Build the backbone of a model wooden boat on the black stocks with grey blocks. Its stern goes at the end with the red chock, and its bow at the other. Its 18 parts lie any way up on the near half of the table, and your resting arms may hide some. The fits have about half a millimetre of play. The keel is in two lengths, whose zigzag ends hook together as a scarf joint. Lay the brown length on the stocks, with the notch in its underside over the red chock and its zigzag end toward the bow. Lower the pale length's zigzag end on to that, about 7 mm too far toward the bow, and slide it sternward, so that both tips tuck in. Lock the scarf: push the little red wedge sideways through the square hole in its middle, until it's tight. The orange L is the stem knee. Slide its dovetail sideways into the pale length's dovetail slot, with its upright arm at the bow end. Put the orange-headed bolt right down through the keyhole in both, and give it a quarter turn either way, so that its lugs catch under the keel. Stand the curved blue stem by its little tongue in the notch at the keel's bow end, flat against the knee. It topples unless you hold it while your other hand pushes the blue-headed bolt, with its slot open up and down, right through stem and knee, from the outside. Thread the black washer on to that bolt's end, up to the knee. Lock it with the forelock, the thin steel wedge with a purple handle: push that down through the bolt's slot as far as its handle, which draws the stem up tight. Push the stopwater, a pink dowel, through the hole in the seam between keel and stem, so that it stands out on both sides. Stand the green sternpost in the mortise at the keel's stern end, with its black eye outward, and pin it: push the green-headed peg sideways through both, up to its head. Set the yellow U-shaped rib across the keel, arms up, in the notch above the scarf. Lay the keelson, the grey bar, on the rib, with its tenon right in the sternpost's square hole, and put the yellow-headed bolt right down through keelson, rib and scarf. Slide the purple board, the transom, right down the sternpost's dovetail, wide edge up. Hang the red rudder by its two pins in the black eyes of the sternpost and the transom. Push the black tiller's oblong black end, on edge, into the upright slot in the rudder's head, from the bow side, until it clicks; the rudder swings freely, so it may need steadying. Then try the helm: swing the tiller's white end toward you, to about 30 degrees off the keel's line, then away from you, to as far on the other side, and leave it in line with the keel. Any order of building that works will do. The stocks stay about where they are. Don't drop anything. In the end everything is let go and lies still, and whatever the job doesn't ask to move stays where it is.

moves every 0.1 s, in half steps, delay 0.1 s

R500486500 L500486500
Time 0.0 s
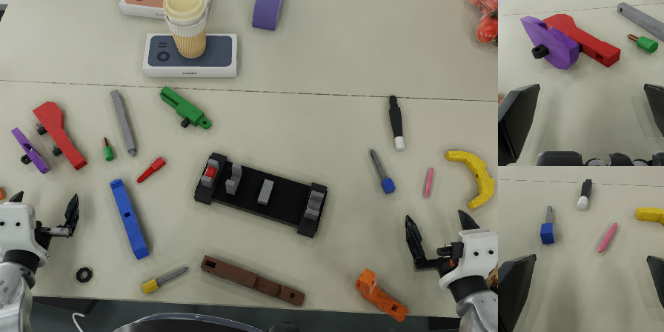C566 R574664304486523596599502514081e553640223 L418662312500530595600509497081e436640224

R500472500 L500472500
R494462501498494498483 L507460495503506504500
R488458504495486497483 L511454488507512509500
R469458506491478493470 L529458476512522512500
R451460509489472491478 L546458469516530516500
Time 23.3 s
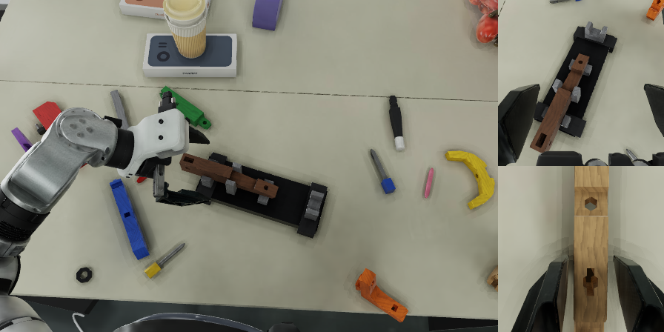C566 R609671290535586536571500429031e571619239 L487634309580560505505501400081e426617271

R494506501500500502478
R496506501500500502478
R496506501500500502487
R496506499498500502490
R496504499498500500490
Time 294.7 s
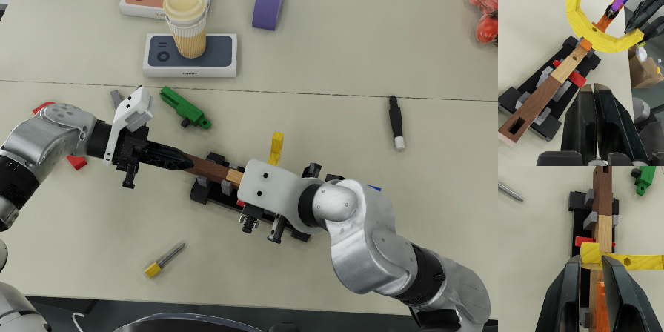C566 R503640303445573540532474591013e556622265 L481638314592538491510455411000e427608275

R489510495501498508490
R492508497
R494510499501500506490
R496512501
R496514499
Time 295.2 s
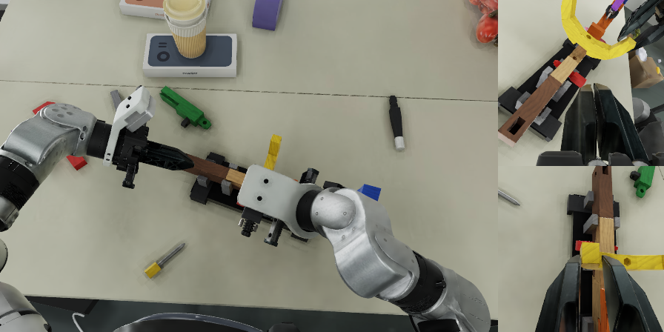C566 R502643302442571540533476591013e556625262 L481638314592538491510455411000e427608275

R496512501503500504490
R496508501
hold
hold
hold
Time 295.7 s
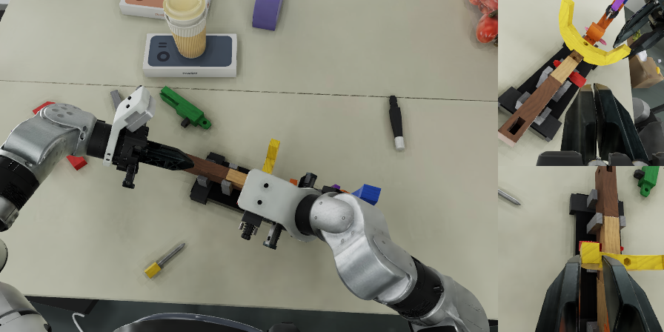C566 R502645302441570540533475591013e556626260 L481638314592538491510455411000e427608275

hold
hold
hold
R502502500
R502506500
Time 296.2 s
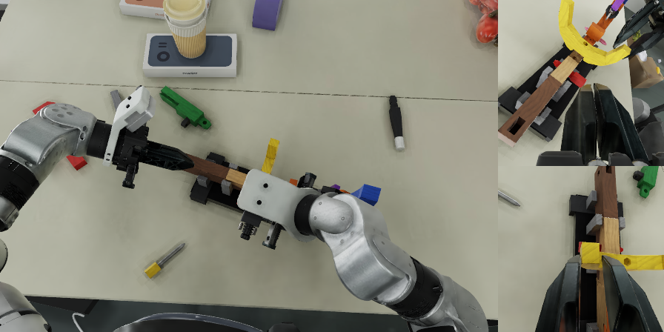C566 R502645302441570541533475591013e556627260 L481638314592538491510455411000e427608275

R502508500
R502508502
R502510502
R502510502
R502510500
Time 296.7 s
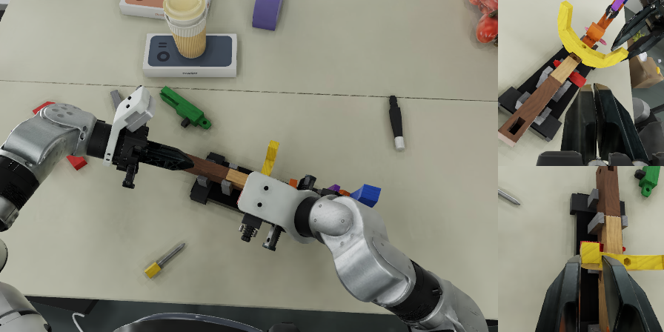C566 R501647302441569541533475591013e557628259 L481638314592538491510455411000e427608275

R502510500
R502512502
R502514502
R502512502
R502512502
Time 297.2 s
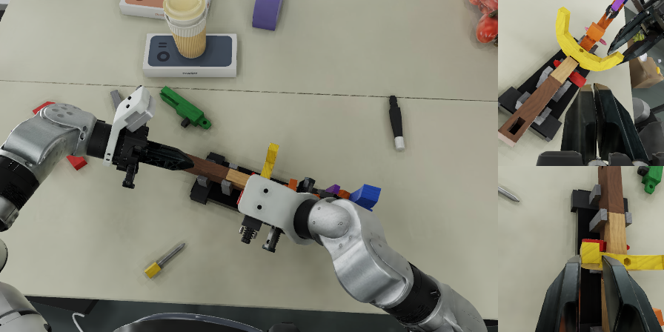C566 R502649302441569541534475591013e557629258 L481638314592538491510455411000e427608275

R502508500
R502506500
hold
hold
R500500500500500500514 L498502502500498502514
R500500500500500500511 L497504506503494506505
